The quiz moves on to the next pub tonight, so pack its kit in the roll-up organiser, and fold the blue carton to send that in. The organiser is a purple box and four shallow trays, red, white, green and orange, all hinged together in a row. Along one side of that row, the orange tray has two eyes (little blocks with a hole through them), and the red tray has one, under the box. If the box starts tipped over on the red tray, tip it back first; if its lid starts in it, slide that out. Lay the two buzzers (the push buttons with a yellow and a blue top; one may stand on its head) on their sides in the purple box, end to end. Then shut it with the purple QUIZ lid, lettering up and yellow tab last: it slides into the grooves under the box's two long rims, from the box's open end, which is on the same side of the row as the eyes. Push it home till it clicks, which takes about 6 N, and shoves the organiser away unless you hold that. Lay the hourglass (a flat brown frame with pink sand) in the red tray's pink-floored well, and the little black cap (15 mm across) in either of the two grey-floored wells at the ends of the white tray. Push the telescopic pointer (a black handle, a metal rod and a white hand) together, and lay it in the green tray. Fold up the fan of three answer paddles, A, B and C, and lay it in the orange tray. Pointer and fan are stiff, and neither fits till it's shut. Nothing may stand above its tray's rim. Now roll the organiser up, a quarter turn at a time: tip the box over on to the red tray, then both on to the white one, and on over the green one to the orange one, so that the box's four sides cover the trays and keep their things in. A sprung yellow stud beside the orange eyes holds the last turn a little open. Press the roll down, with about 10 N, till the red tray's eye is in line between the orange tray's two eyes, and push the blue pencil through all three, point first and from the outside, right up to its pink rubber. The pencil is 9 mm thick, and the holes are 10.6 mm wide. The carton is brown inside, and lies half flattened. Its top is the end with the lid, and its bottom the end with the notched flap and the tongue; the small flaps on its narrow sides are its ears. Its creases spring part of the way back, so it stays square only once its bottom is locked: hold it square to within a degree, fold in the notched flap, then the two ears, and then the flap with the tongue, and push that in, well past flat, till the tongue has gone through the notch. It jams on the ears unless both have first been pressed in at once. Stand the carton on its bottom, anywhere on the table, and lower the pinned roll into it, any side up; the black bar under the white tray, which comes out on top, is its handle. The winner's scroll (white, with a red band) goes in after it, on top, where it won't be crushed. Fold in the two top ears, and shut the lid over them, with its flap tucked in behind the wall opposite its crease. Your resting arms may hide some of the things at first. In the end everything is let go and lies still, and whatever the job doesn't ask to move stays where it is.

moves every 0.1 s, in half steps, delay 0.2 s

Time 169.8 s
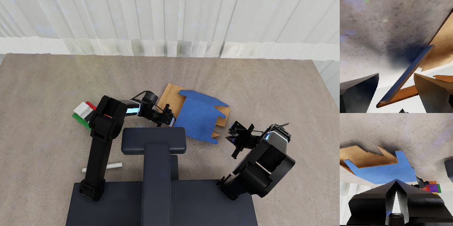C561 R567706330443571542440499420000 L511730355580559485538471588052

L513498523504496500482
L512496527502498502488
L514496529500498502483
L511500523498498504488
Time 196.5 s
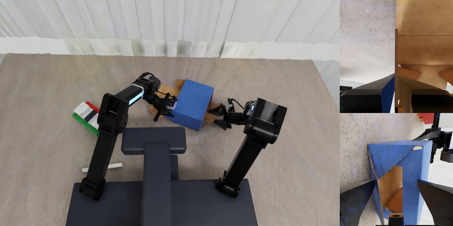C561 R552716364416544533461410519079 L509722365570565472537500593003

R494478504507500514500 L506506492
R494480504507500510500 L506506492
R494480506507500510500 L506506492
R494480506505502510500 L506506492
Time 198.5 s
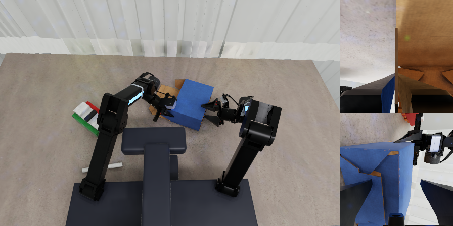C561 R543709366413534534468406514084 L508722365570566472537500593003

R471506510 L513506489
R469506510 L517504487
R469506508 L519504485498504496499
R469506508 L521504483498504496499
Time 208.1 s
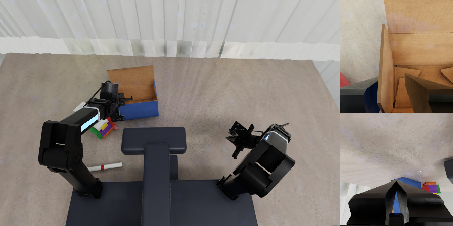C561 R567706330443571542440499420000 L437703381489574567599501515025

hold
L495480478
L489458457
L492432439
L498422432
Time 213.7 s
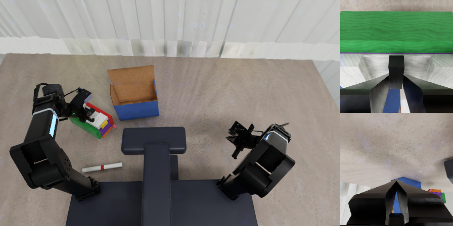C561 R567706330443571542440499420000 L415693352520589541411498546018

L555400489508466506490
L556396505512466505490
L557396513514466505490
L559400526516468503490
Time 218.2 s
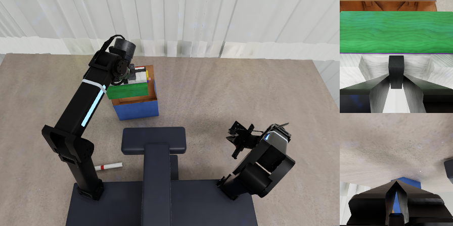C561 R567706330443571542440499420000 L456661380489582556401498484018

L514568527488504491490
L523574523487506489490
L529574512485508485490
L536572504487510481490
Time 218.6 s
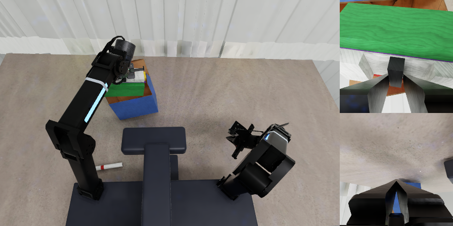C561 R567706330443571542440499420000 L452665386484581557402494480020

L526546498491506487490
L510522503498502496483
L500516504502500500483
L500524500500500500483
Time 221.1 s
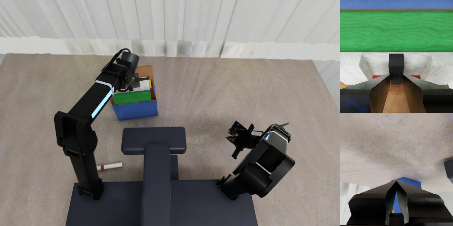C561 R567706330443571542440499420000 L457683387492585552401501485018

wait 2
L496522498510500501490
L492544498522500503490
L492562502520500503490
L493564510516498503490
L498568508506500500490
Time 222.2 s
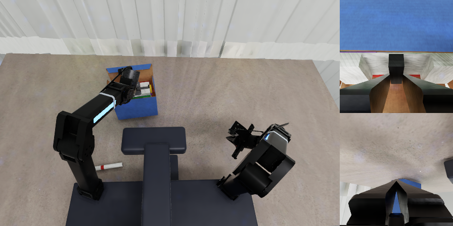C561 R567706330443571542440499420000 L456697388492577563401502485018

L509500513504532500490
L513496517506536500490
L513496513504538500490
L515496509502540500490
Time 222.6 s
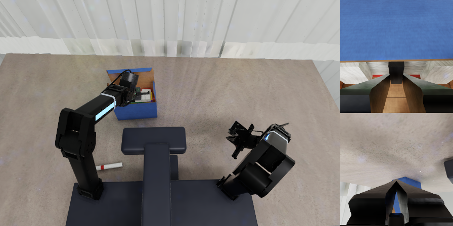C561 R567706330443571542440499420000 L457704387501581558400501501018

L512500497502528498490
L507500486502516498490
L505500482502508498490
L503504490502506498490
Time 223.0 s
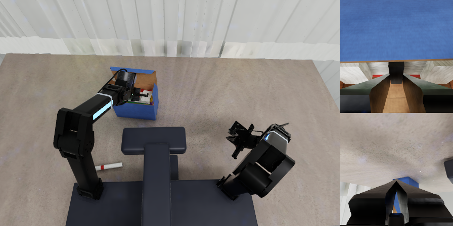C561 R567706330443571542440499420000 L458704387509581557401500516018

L504508500
L506508504
L506510504
L504514506500502498490
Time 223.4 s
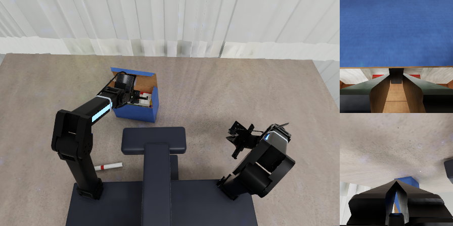C561 R567706330443571542440499420000 L458705384510582557402500518018

L504514504
L504510504
L504510502
L504510502
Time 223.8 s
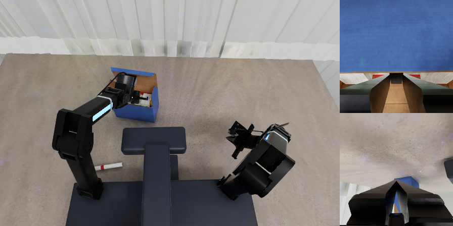C561 R567706330443571542440499420000 L458706385510581557402500518018

L504508502
L504510502
L504510502
L504508500
L502508498
L502508496
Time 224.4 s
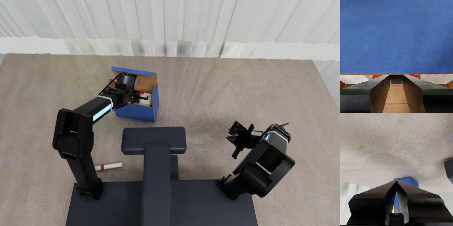C561 R567706330443571542440499420000 L459706386511581558402500518018

L502506496
L502506496
L502506496
L502506496
L502506496
L502506496
L502502496498500498509
L500502498
L500500498500500500515
L500498498500500502514
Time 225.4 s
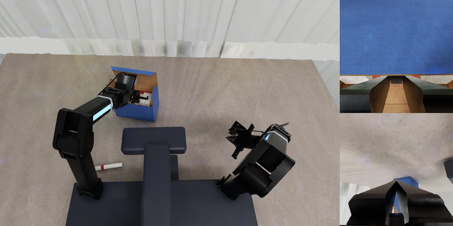C561 R567706330443571542440499420000 L459706386511581558402501518018

L493476480498498504509
L486452463496498506500
L481426443496498506500
L478420431494498506500
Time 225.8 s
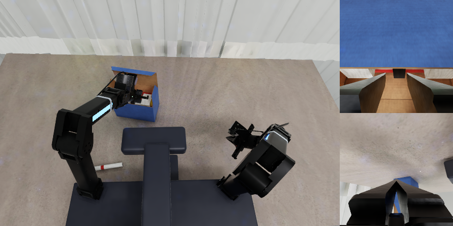C561 R567706330443571542440499420000 L460703386514579560402502520032

L471448416489506509500
L464480406485516515500
L454528395479530523500
L450554391476540527500
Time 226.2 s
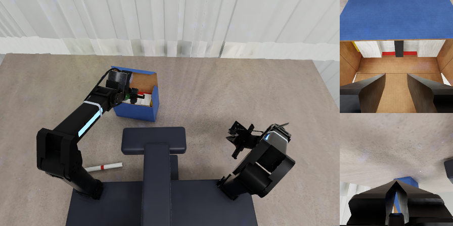C561 R567706330443571542440499420000 L457688373515580558403501524032

L449568389474546527500
L451566389474550527500
L451564389476550527506
L451564387476552527506
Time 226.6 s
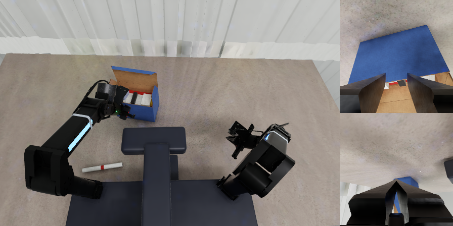C561 R567706330443571542440499420000 L449697357518587546411494546032

L451562387476552527506
L453562387474552525500
L453562385474552525500
L453562383474552525500
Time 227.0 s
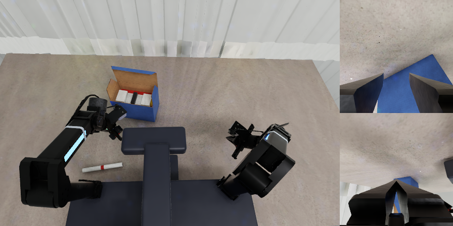C561 R567706330443571542440499420000 L440710337516595527434490574039

L453560383474552527500
L449560383474552527500
L449558383472552526505
L449558383472554526505
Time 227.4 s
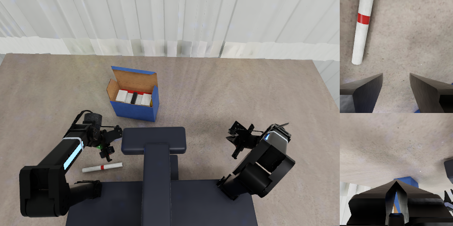C561 R567706330443571542440499420000 L433721318510599512461493592039

L465534420481536517500
L480510459487518509500
L493498482494506506500
L495498480492502506500
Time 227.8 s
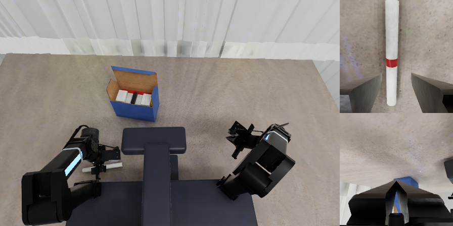C561 R567706330443571542440499420000 L427729306502600503483498598044

L495498478492500504500
L493500476490500503500
L495500480492500504500
L499500486
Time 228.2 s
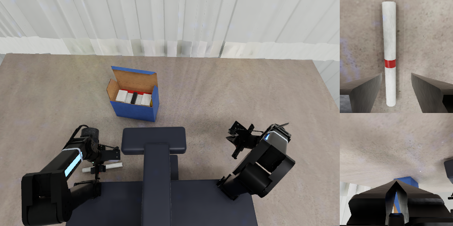C561 R567706330443571542440499420000 L427728305501600502483498599044

L500500492
hold
hold
hold
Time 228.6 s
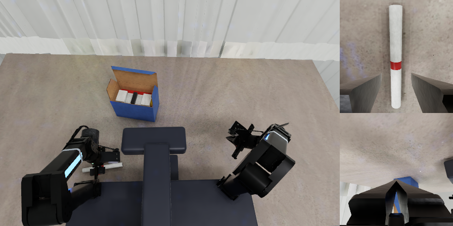C561 R567706330443571542440499420000 L426728304500600499484501599044

hold
R475492517500496502500
R452484533502490502500
R439478544502490502500
R460482534502494502500
R460482536502496504500
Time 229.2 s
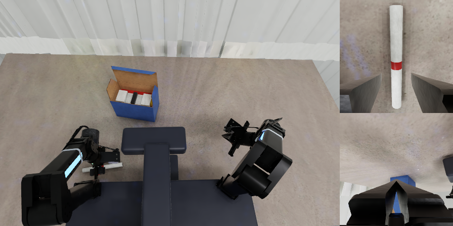C561 R561705333441571538445499417000 L426728304500600499484501599044

R450482539502492504500
R439478548504490504500
R458482536504494502500
R458484536502494504500
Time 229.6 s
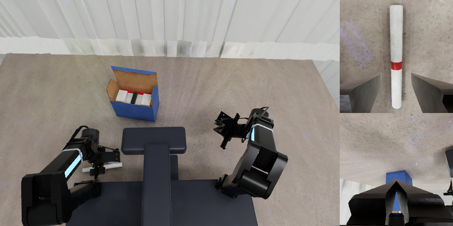C561 R551702340438570535450499413000 L426728304500600499484501599044

R449482541500492504500
R439478550502490502500
R460482538502494502500
R460484536502494502500
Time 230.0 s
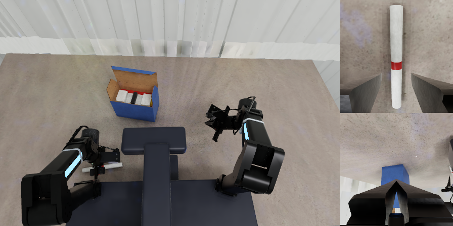C561 R542699346434569531456498410000 L426728304500600499484501599044

R452484539502492502500
R439480548504490502500
R460486538502494500500
R460486538502494500500
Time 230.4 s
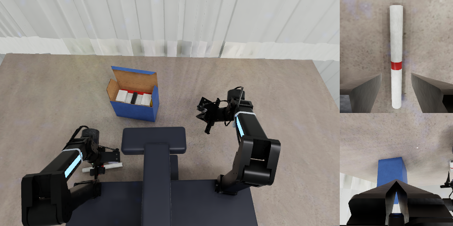C561 R531695354431567526463498407000 L426728304500600499484501599044

R451484541502492500500
R439480546502490502500
R458488536502494500500
R460488538502494500500
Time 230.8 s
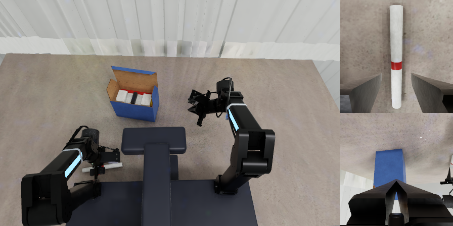C561 R523693359429567523468498405000 L426728304500600499484501599044

R451484543502492500500
R443482547504490502500
R458490532502492500500
R464492528500494500500
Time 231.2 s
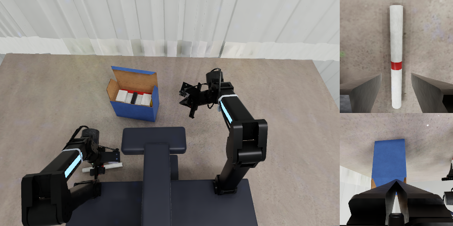C561 R513689366427566519474499404000 L426728304500600499484501599044

R468492526500494500500
R468492526
R475494521500496500500
R479496519502496500500
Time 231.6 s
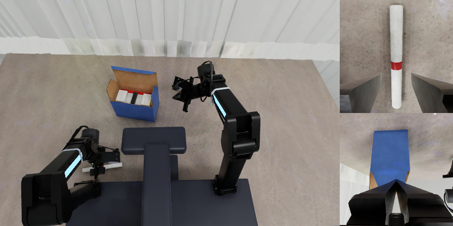C561 R505687371426565515479499402000 L426728304500600499484501599044

R485498517
R485500515
R485498515500498500500
R485498515
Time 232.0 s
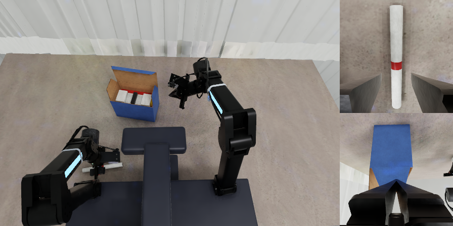C561 R503686373425565514481499402000 L426728304500600499484501599044

R487498513502498500500
R491502510
R496502508
R498502508
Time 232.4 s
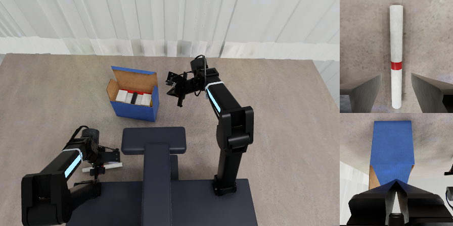C561 R500685375425565513482499402000 L426728304500600499484501599044

R498502508
R498502508
R498502508
R498502506
R500500504
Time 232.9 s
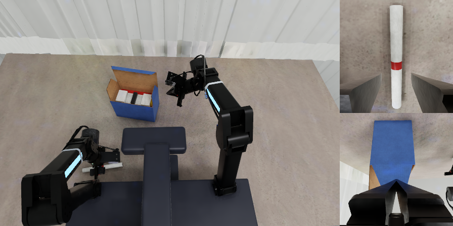C561 R500686375425565513483500402000 L426728304500600499484501599044

hold
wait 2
L500516500
L500534500
L500542502
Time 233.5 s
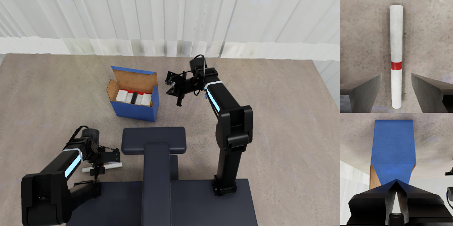C561 R500686375425565513483500402000 L426729303500600499484501599044

L498540508
L497522510504498500460
L499508510504500500460
L500500506502500500470
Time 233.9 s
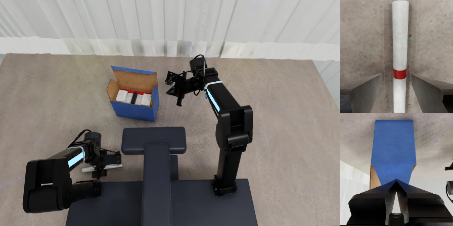C561 R500686376425565513483500402000 L427736302500600498484502599037

L500500504502500500483
L500500502502500500483
L500500502502500500483
L503464512
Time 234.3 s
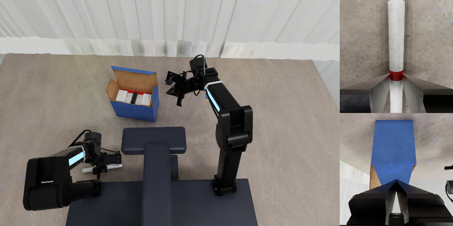C561 R500686376425565513482500402000 L426736303500600499484501599018

L509428521504502498490
L520430537508506498490
L530452540508508498490
L531464548510508499490
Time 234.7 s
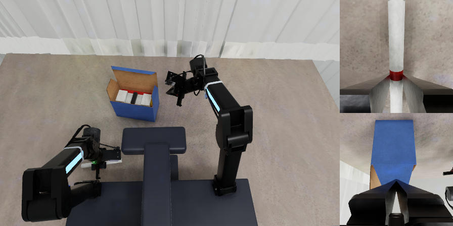C561 R500686376425565513482500402000 L427728308499600503485497599018

L529464556512508499490
L530464560512508499490
L529464558514508499490
L529464558514508499490
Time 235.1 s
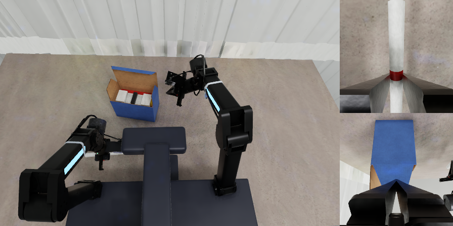C561 R500686376425565513482500402000 L433721317500599510492490599018

L528462562514508499490
L526464562514508501490
L526464562514508501490
L528462562516508501490
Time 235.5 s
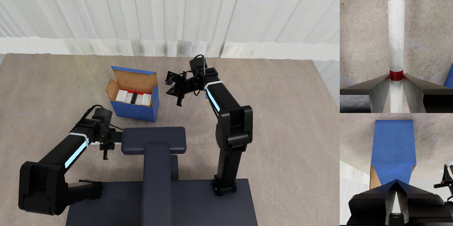C561 R500686376425565513482500402000 L439713330502598519498481598018

L528462562516508501490
L526462564516508501490
L528462566516508499490
L526462564516510499490
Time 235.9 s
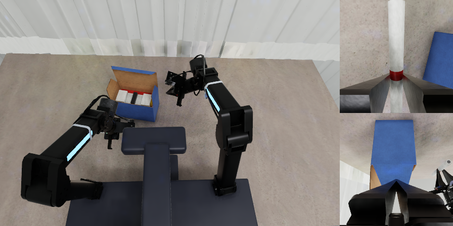C561 R500686376425565513482500402000 L444707340502596527504473596018

L528462564516510501490
L528462564516510501490
L526464562516510501490
L517476543512506501490
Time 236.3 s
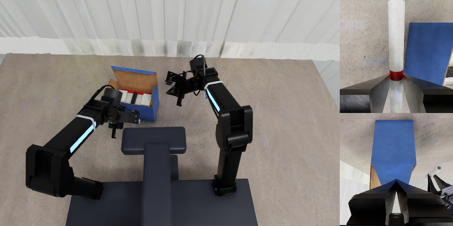C561 R500686376425565513482500402000 L448701350504594534508465594018

L514480535510506501490
L514480533510506501490
L514478535510506501490
L512482529508504500490
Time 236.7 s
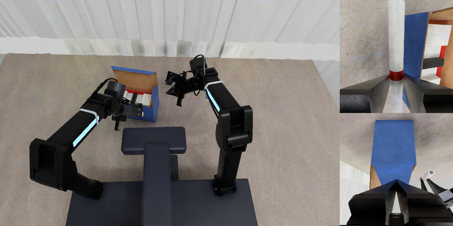C561 R500686376425565513482500402000 L452697358506592540512460591018

L509486525506504500490
L509488521506504500490
L509488521506504500490
L509488521506504500490
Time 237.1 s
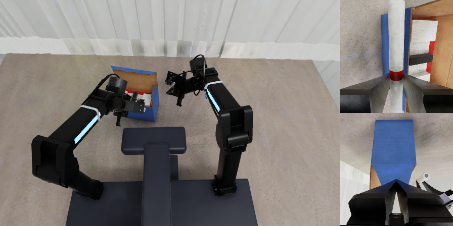C561 R500686376425565513482500402000 L454694362507590543514457589018

L507488520506502500490
L507490518506502500490
L505494514
L503496510
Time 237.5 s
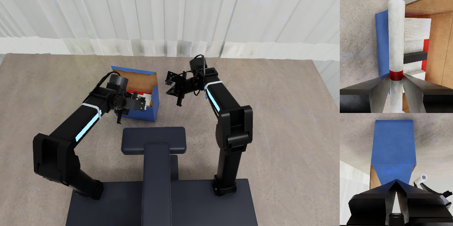C561 R500686376425565513482500402000 L455692364507589544515455588018

L502496508
L502496508
L502496508
L502496508
L502496506
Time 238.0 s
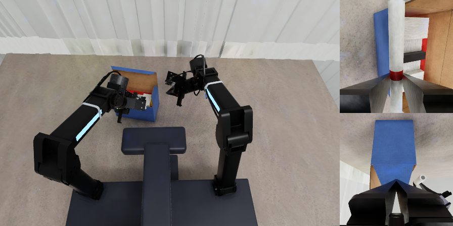C561 R500686376425565513482500402000 L455692365507589545515455588018

L500498504
hold
hold
hold
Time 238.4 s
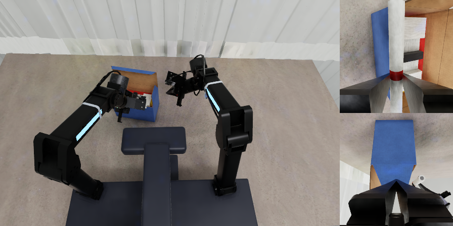C561 R500686376425565513482500402000 L455692366507589546516454587018

L506502528
L511506559
L507508549
L507512543
L509512545
L508514537
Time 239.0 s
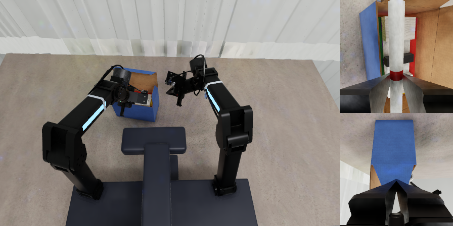C561 R500686376425565513482500402000 L457693375507588546516453587018

L505522522
L503526512
L503528510
L502518504
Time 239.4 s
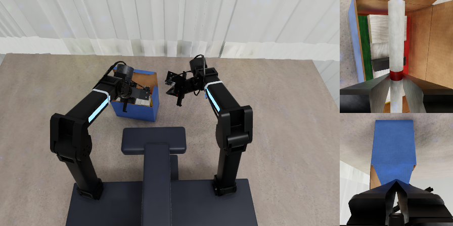C561 R500686376425565513482500402000 L458697381507588546516453587018

L502516504
L502518502
L500522502
L500522502
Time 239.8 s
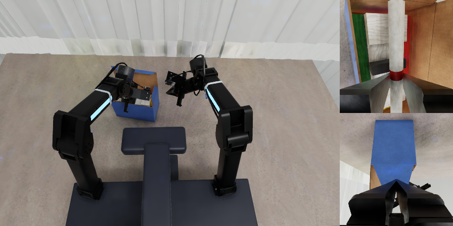C561 R500686376425565513482500402000 L458699382507588546516453587018

L502520504
L502518502
L502512500500502498514
L502508498498502498513
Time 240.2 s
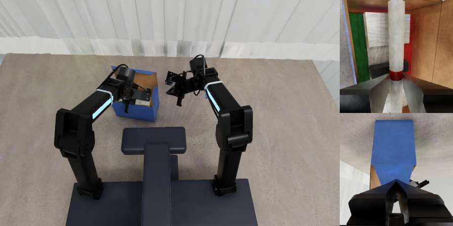C561 R500686376425565513482500402000 L458702383507588546516453587018

L502506498498500498511
L502504498
L502504496
L502504496
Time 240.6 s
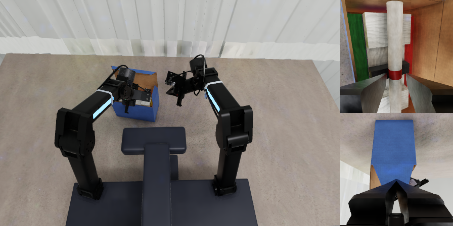C561 R500686376425565513483500402000 L458703383507588547516453587030

L502504496
L500504498
hold
hold
